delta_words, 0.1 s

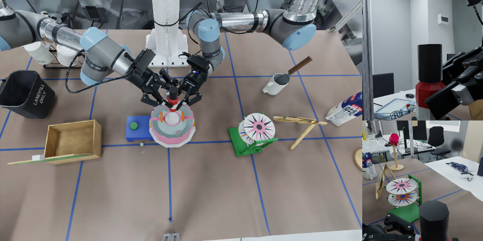R -6 533 324, 79 48 -37, -43 2 -90, 49. L 0 571 328, -58 3 -81, -81 2 58, 36. Camera 823, 4 91 42, 100 -4 0

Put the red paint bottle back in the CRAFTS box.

R left 1 down 2 away 1 tipaway 0 close 40 L close 36
